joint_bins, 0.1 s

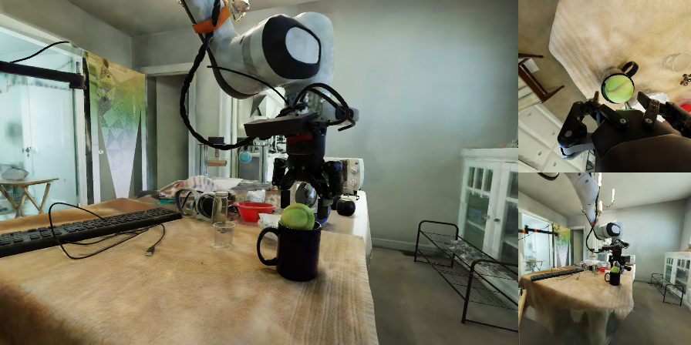R joints -5 21 1 -116 -1 138 -1, 602 -44 116, 1 -1 -100, 4 100 -1, 88. Camera 244 -309 233, 67 74 -9, 74 -67 4

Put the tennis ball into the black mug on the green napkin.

128 122 128 130 128 119 128 254
